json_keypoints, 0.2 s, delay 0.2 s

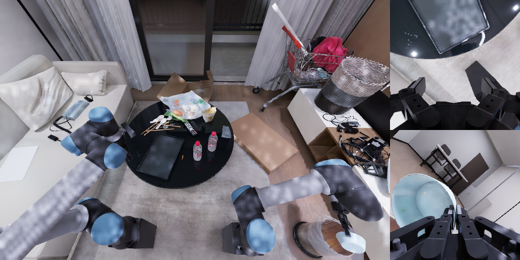R 45 -889 11, -96 27 6, 23 63 74, 4. L 325 328 309, -4 1 -100, -68 -73 2, 85. Camera -49 -62 1000, 62 3 -78, 4 -100 -1
{"right": {"points": [159.9, -920.9, 3.7, 41.9, -896.1, 2.5, 47.3, -881.1, 20.4]}, "left": {"points": [330.5, 326.5, 429.2, 289.5, 289.5, 310.4, 361.1, 366.2, 308.2]}}

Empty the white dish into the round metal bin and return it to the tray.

{"right": {"points": [171.6, -926.8, -12.4, 55.0, -901.7, 4.9, 61.6, -890.0, 20.1]}}
